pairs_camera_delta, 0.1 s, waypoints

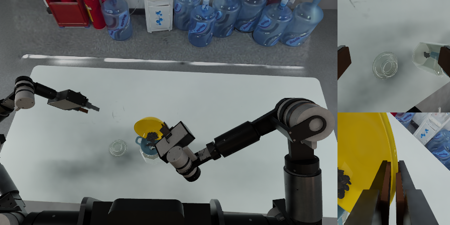R -17 55 947, -30 -46 84, 73 -67 -10, 3. L -358 -12 1033, 55 32 77, 83 -10 -55, 74. Camera 1162, 1 -44 -90

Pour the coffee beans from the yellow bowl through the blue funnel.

R: position x=+0 y=+2 z=-1 rotation rx=+0.7 ry=-0.1 rz=-0.3 grip=-3 | L: position x=+0 y=+0 z=+0 rotation rx=-0.2 ry=-0.3 rz=+0.1 grip=+1
